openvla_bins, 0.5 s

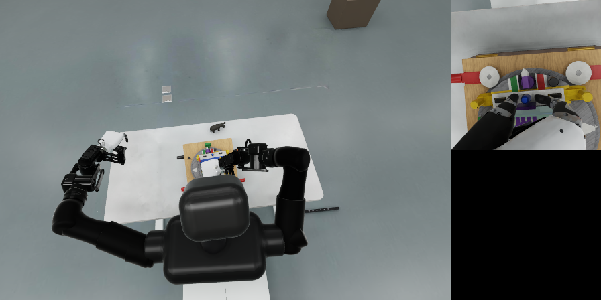R -55 138 1117, 12 44 89, -99 11 8, 22, tips -3 144 197, -3 170 212, -20 118 166, -41 123 160, -62 131 156. L -485 -25 1142, 23 20 95, 12 -98 18, 26, tips 13 119 201, 14 166 216, 27 115 170, 49 119 164, 70 124 158. Camera 1151, -1 -49 -87

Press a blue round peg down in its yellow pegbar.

128 128 128 128 128 128 0 128 130 126 128 123 127 128 128 128 128 128 128 128 128 128 128 128 128 128 128 128 80 128 128 128 128 128 128 128 128 128 128 128 128 128 128 128
